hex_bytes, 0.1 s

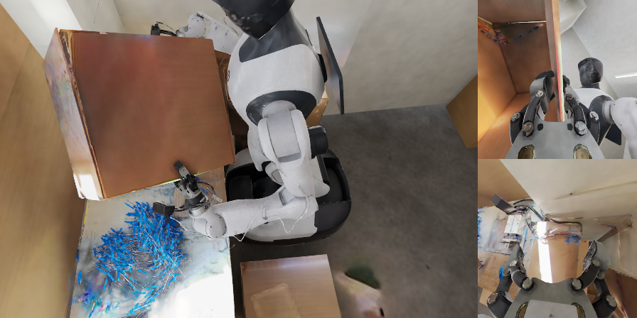R -374 967 1056, -79 53 -31, -17 29 94, 120. L -190 783 412, -37 -78 51, 69 -59 -41, 10. Camera 1556, 0 88 48, 100 0 0

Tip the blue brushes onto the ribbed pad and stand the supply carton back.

8008008008008008000007FE7FA826800800800FFF
